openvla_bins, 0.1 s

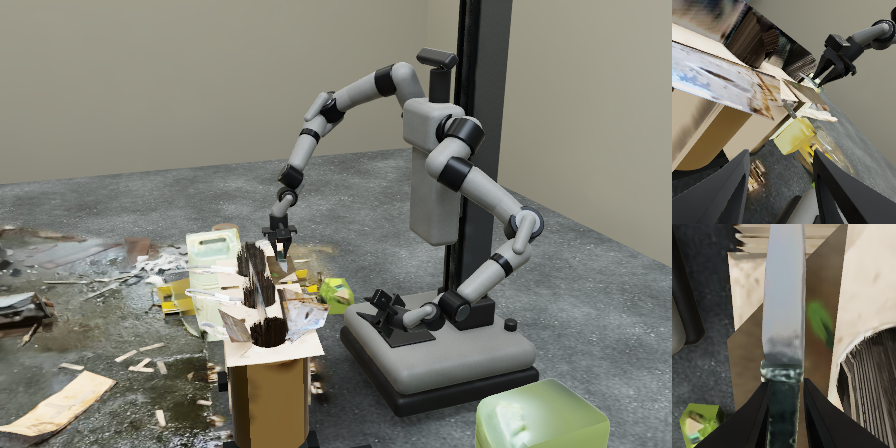R -171 101 2081, 3 97 24, -98 8 -20, 21. L 74 216 1751, -79 -19 59, 46 -81 36, 41. Camera 854, 0 -94 -34

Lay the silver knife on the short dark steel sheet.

126 133 134 127 127 127 23 125 130 132 140 122 121 116
